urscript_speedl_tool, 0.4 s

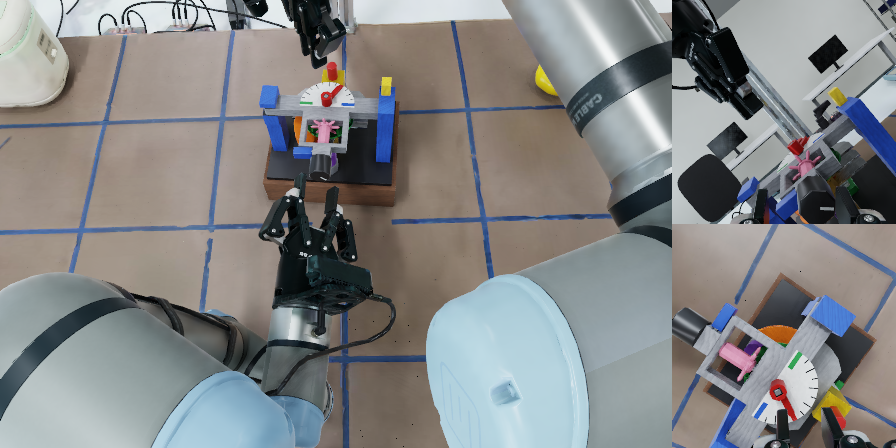R -57 516 502, -1 100 0, -53 0 85, 25. L -57 594 332, 9 -2 100, 78 62 -6, 48. Camera 802, -5 91 42, 100 5 0

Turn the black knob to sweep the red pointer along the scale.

speedl(in_tool([0.000, 0.000, 0.000, 0.00, 0.00, 0.00]), a=5) # right
rq_move(181) # right
speedl(in_tool([0.000, 0.000, 0.000, 0.00, 0.00, 0.00]), a=5) # left
rq_move(117) # left
